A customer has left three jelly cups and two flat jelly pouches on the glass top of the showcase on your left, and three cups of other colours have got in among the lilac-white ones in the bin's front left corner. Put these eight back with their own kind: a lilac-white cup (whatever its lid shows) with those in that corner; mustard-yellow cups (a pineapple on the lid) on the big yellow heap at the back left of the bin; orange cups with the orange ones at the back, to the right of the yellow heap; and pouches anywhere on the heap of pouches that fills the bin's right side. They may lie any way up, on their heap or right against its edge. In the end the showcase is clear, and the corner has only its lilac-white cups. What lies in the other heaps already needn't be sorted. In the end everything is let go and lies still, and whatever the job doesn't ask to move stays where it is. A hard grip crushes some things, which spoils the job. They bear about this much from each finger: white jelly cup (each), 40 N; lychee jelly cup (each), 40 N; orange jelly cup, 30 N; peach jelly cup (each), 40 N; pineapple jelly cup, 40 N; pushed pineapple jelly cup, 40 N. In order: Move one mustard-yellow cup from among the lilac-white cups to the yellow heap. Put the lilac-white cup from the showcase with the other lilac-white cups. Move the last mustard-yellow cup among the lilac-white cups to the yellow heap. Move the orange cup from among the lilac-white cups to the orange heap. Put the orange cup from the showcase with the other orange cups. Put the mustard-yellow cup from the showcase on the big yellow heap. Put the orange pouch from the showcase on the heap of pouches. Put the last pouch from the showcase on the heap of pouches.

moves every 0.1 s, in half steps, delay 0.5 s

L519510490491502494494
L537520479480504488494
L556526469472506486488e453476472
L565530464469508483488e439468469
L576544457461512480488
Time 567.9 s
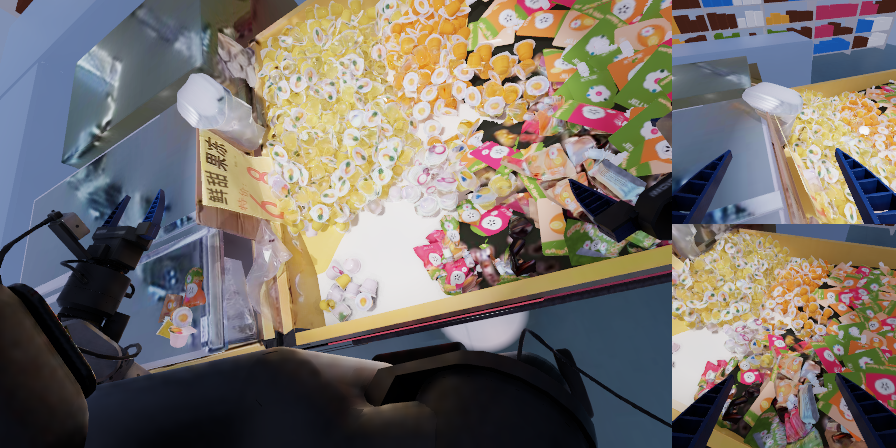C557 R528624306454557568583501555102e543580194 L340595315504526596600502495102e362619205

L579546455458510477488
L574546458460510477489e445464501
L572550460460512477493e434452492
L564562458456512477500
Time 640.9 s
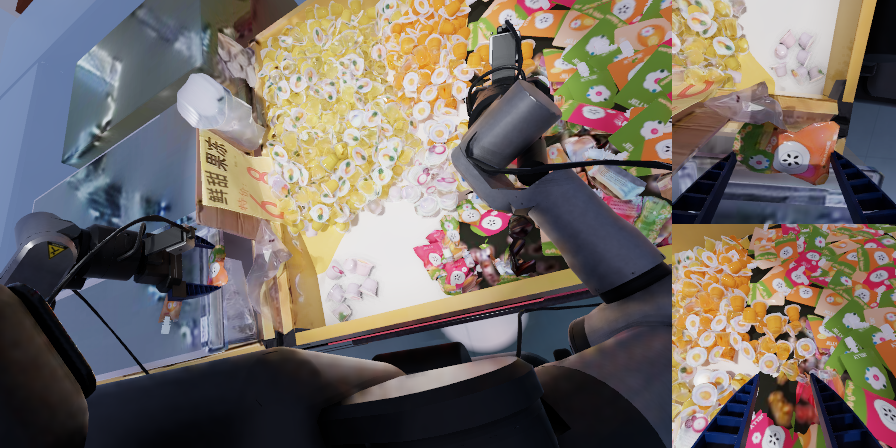C557 R503661365506568573599504488051e527609254 L361629283522597500536492407090e319551224

L616552522507496485500e533560539
L612560519511494488500
L612568513511498488500
L608572510511498488500
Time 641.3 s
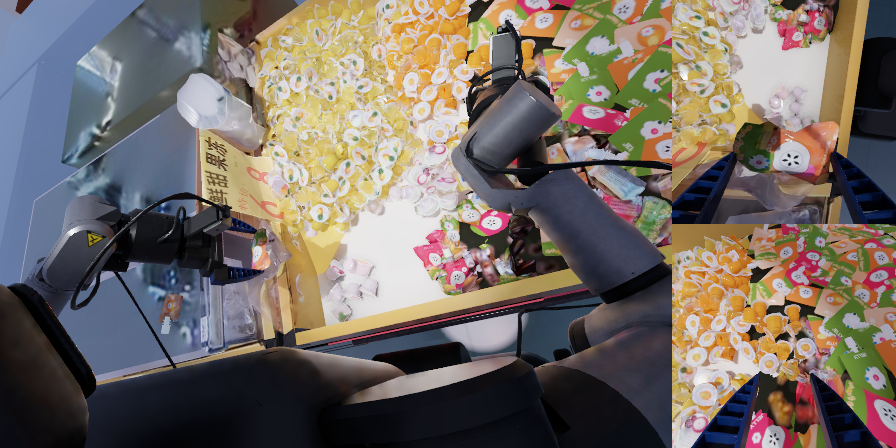C557 R503661365506568573599504488051e527609254 L383633289537593501535487407090e322562234

L604578509509496488500
L603580507509496488500
L601584507509494488500
L601584507509494488500e574588487
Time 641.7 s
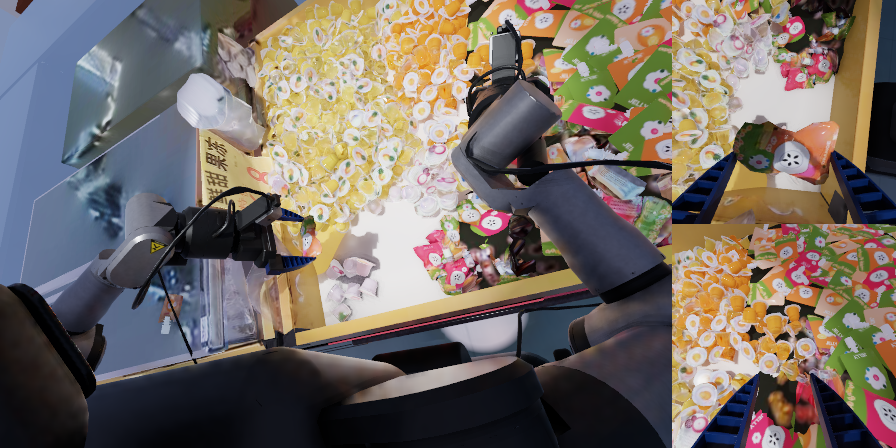C557 R503661365506568573599504488051e527609254 L406643295547588509538489408090e329574242

L599584504509496488500e581586482
L601582507509496488500
L594580507508494489500
L591576507508494489500
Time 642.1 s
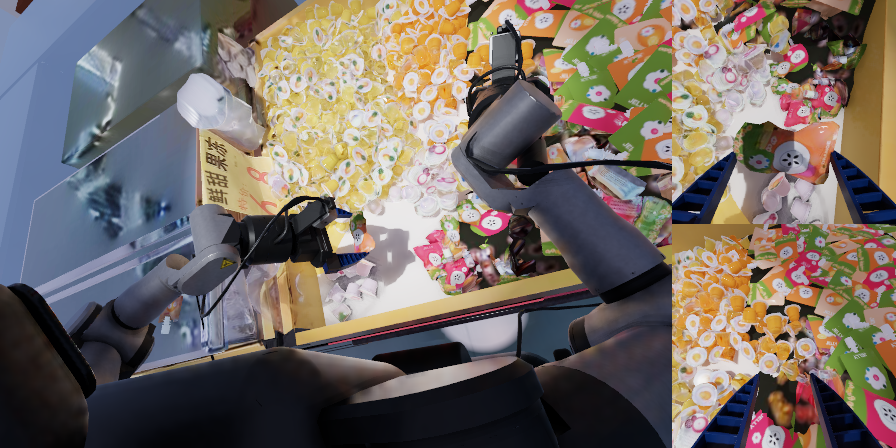C557 R503661365506568573599504488051e527609254 L430660299554582518540494408090e341592246

L574570505508496491500
L556564504505498495500
L536564503
L526562503
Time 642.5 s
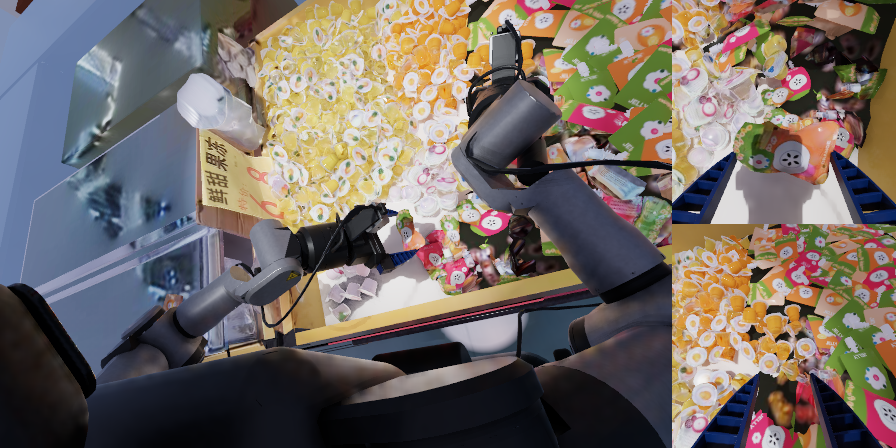C557 R503661365506568573599504488051e527609254 L447674302560576526542497409090e355606244

L517550506
L513540505
L508522502500500500514
L499512496500502502513
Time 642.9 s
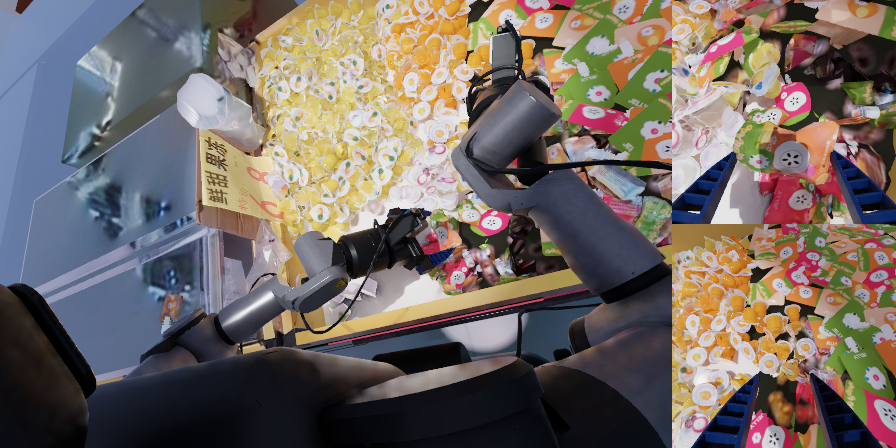C557 R503661365506568573599504488051e527609254 L463690304563571532545500411090e372614243

L499504496500500500509
hold
hold
hold
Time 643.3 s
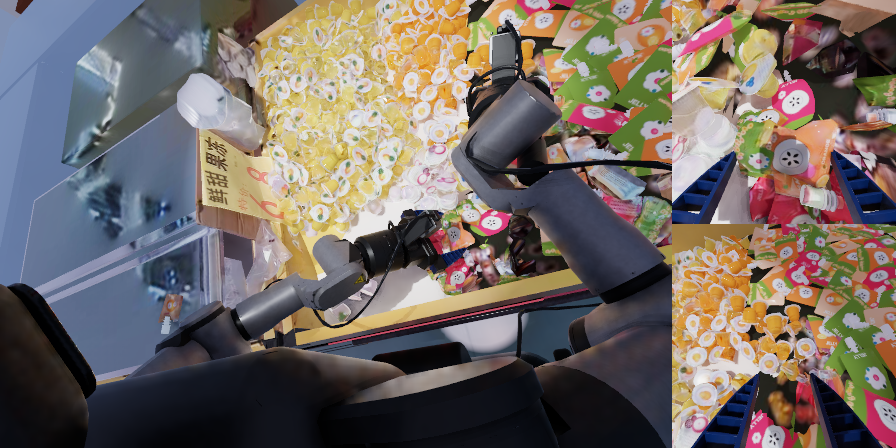C557 R503661365506568573599504488051e527609254 L467698306564570532545500411090e380614246

hold
hold
hold
hold
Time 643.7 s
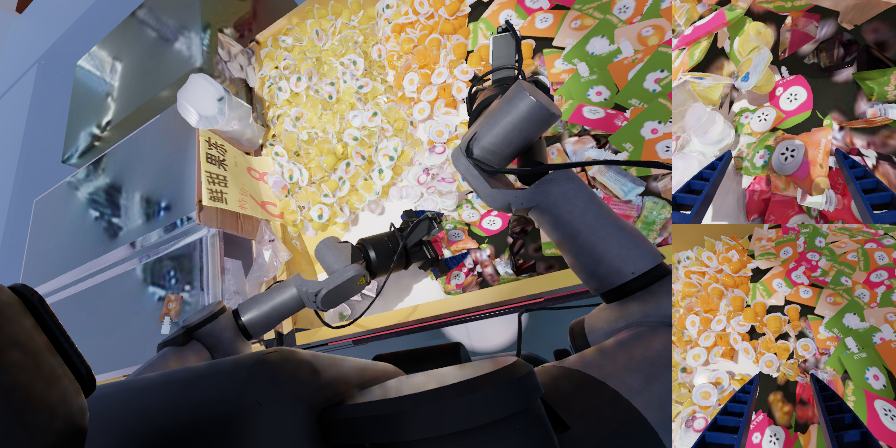C557 R503661365506568573599504488051e527609254 L467700305563570532545500411101e380614246

hold
L491474496
L479450492
L459430489498496502500
L446422487495492503500
L427416489495488503500
L413414488493484505500
L404416488491482506494
L408414489491482506494
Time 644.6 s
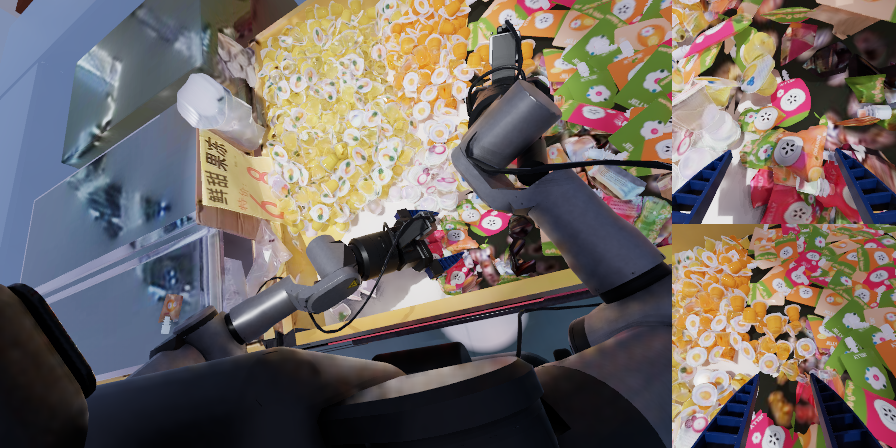C557 R503661365506568573599504488051e527609254 L464693303563571532546500411101e374614243

L407414487491480506488
L407414487491480506488
L407416487492482507488
L406414489492482507488e447460481
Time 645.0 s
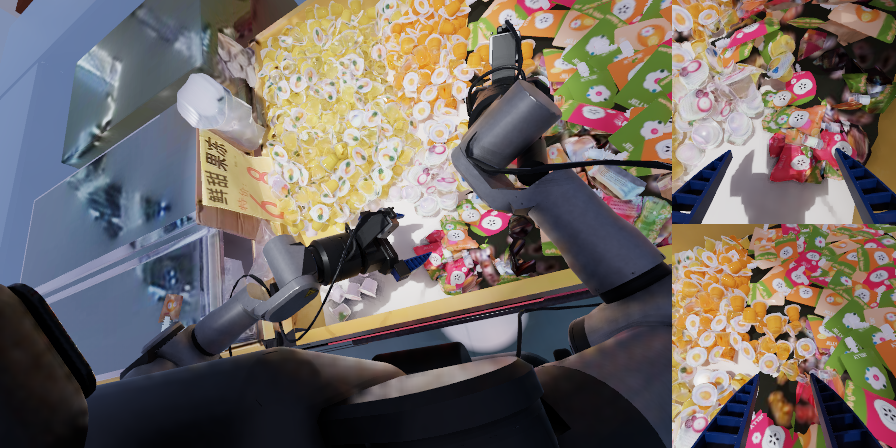C557 R503661365506568573599504488051e527609254 L448676301557575534554496416101e358612237

L406414489491482506488e448452485
L406414489491482506488
L404416488492482509488
L404416488492480509488
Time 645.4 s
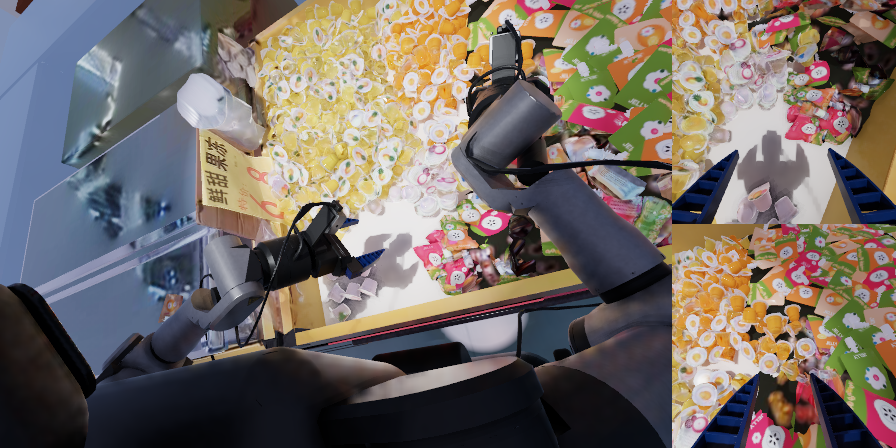C557 R503661365506568573599504488051e527609254 L429659298549580536566493425086e344604232

L399422483492480509488e435390476
L394426478492480509488e437374460
L390436471490480508489
L391444465490480508494
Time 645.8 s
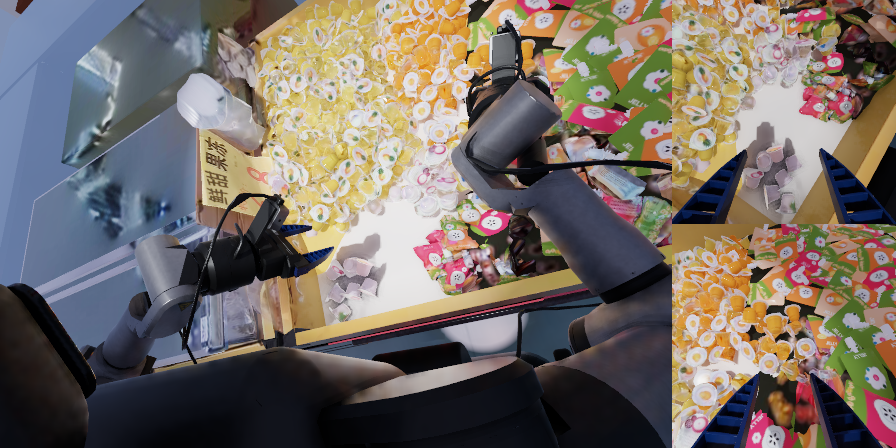C557 R503661365506568573599504488051e527609254 L410642295540584535576491435069e333593229

L387458456490478508500
L385464452490478508500e496372403
L384478441488478510500e506450403
L380484436486478509500
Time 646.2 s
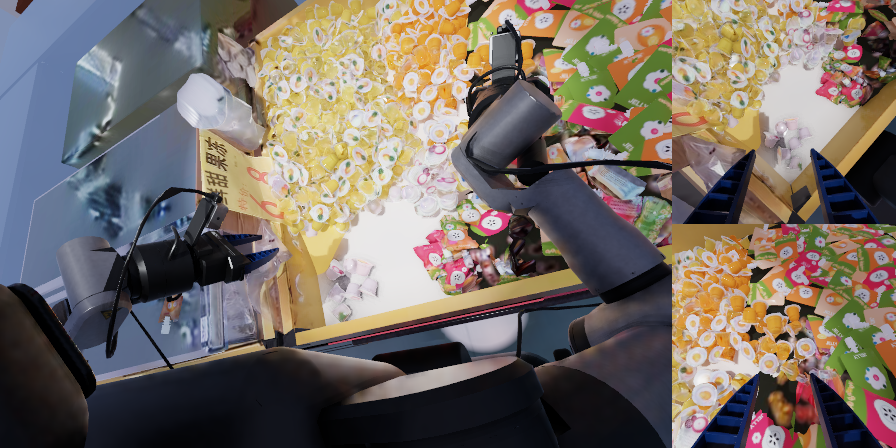C557 R503661365506568573599504488051e527609254 L392629291532588535584491446054e322575224

L380492428486476507500
L387496434491476504500
L393500433491478504500e526516424
L391502432491478504500e524494432
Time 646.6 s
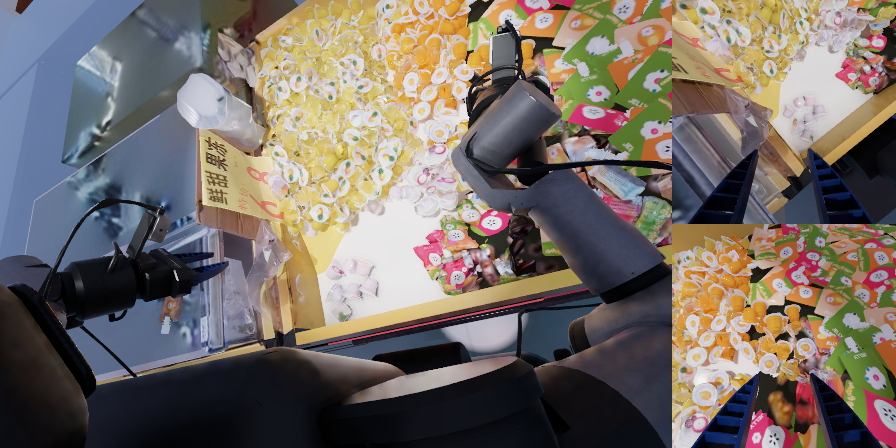C557 R503661365506568573599504488051e527609254 L371619283523592533591492459049e317551207

L392504431489478506500
L396504431489478506500
L408502440491482504500e518470461
L418502444491484504500
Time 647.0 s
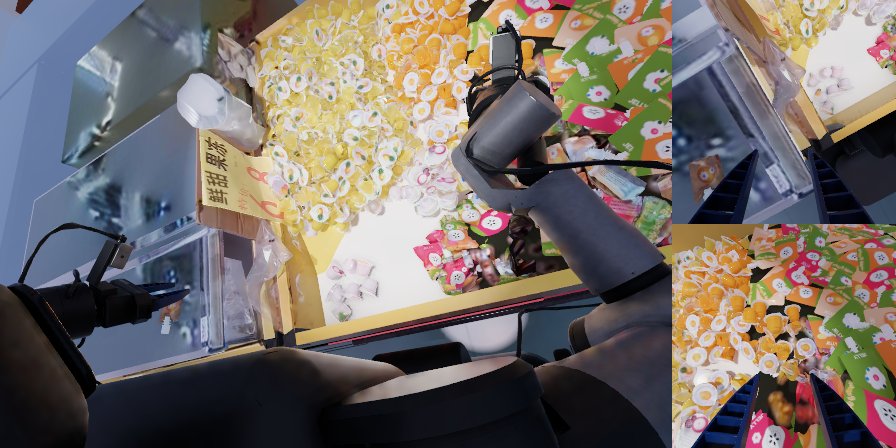C557 R503661365506568573599504488051e527609254 L345617268512596527597495475049e321561189

L436502456493486503500
L448502465495490503500
L472502480498494502500e506474491
L491500492e503476496
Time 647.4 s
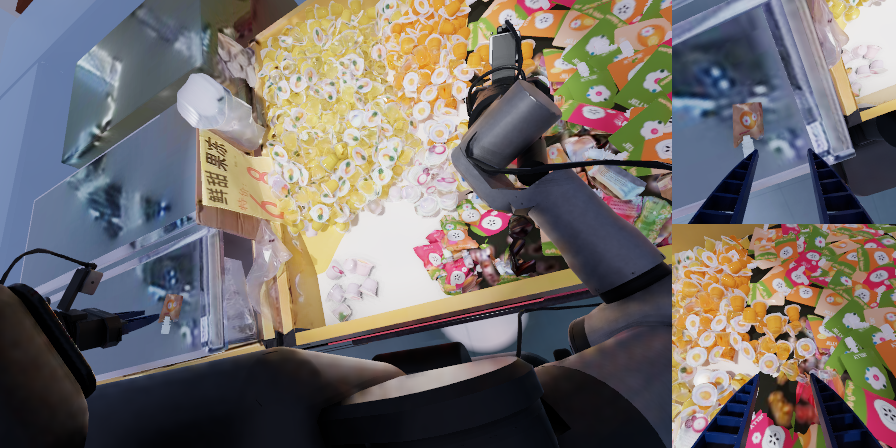C557 R503661365506568573599504488051e527609254 L323617255504598522599498489049e326559178

hold
hold
hold
hold
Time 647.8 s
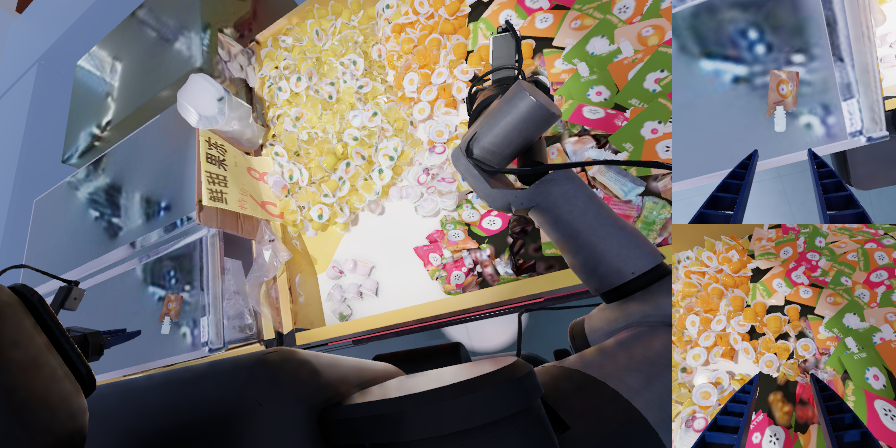C557 R503661365506568573599504488051e527609254 L311617247500598518600500497049e328556174

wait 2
L500526502498502500494
L499552506498504500494
L498564502498504500490
L499560504500502500493e496474509
L499552504e493468513
L501550496
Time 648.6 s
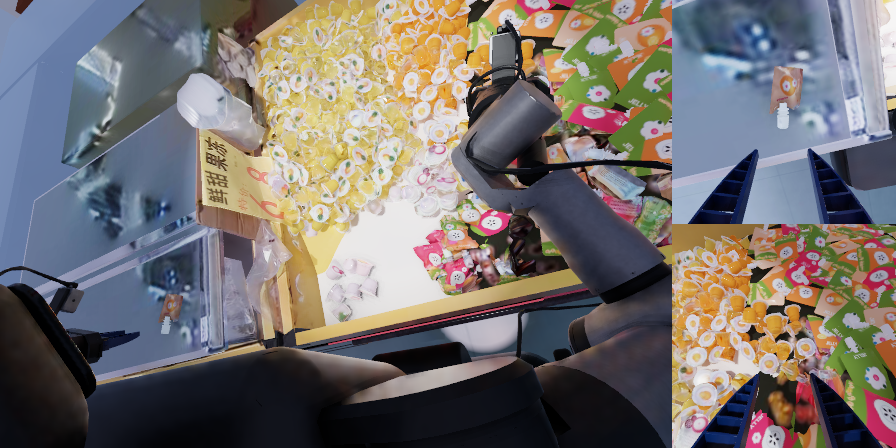C557 R503661365506568573599504488051e527609254 L311617247500598518600500498049e328553173

L500546500
L499542504
L499532504
L500526502
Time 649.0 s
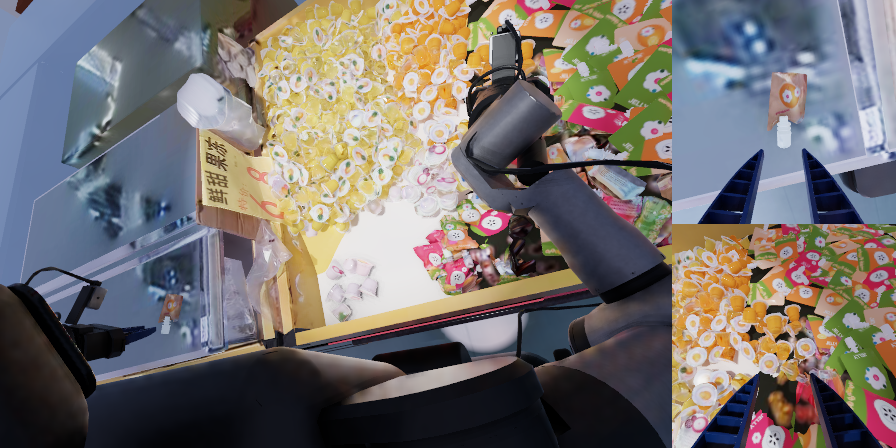C557 R503661365506568573599504488051e527609254 L310629249500598518600500495038e327552175

L500514502500502500494
L500506500500502500494
L500502500500500500488
L500500500500500500488
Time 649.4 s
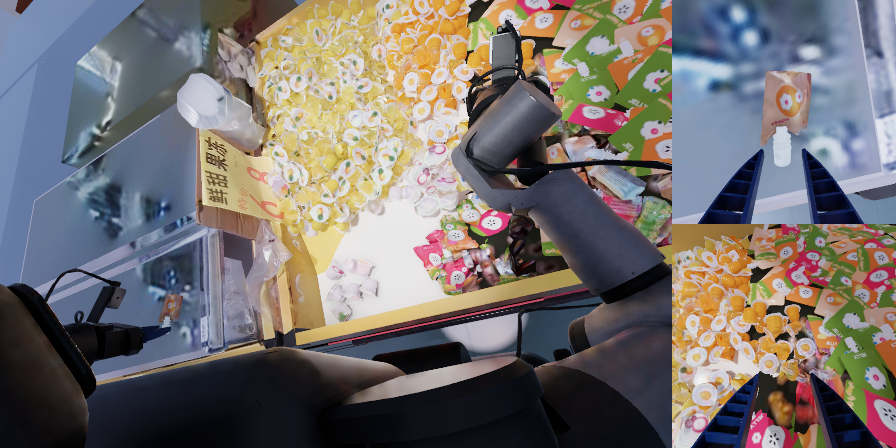C557 R503661365506568573599504488051e527609254 L311637250501598517600500496038e326550177

L500500500500500500488
L500502500500500500488
L500500500500500500489
L500500502500500500492
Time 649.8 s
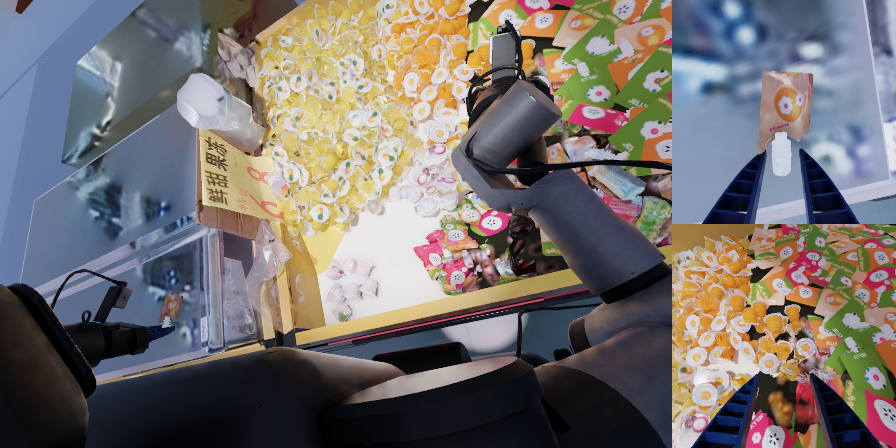C557 R503661365506568573599504488051e527609254 L311640250501599517600500495031e325550178

L498488500500500500493
L498474498500500500494
L498460498500500500494
L500452498500500500495
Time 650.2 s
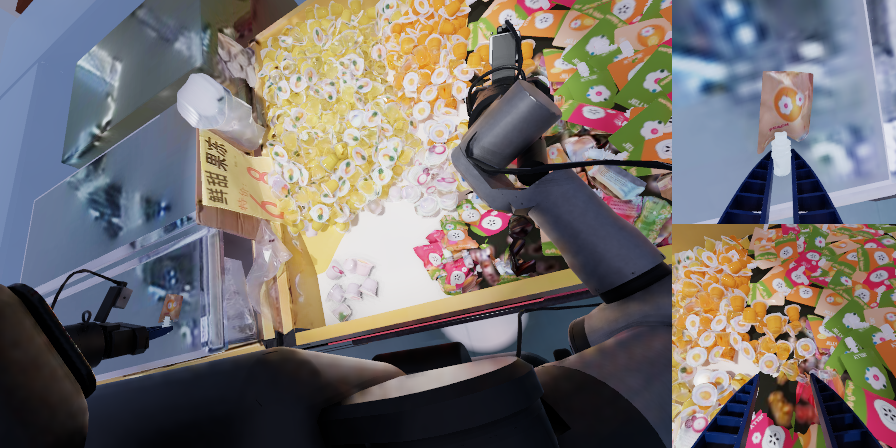C557 R503661365506568573599504488051e527609254 L311640250501599517600500495014e325550178

L498444498502502500495
L499438496502502500504
L498460500
L498486502e502486500
